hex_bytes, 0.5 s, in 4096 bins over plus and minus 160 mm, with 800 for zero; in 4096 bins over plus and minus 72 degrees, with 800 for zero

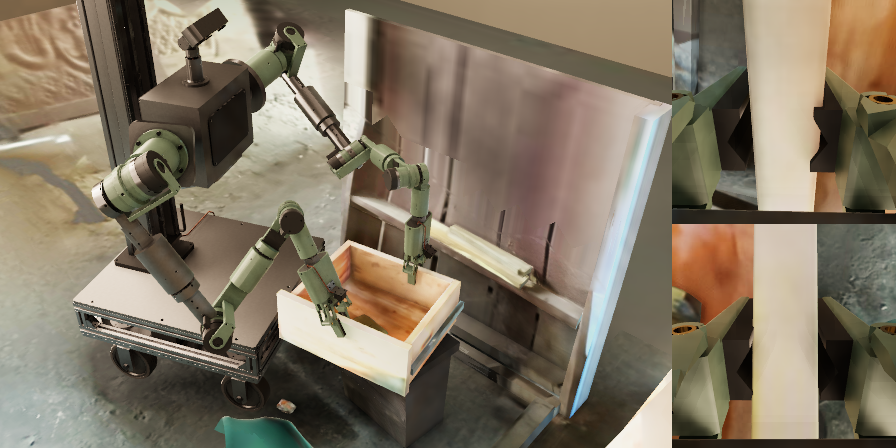R 18 1226 1331, 39 89 -25, -54 0 -84, 21. L 222 1250 1568, 1 100 0, -54 0 -84, 20. Camera 1714, 0 56 83, 100 0 0

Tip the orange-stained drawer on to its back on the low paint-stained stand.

9447AC75183E802783FFF77A7966D38017FA774FFF
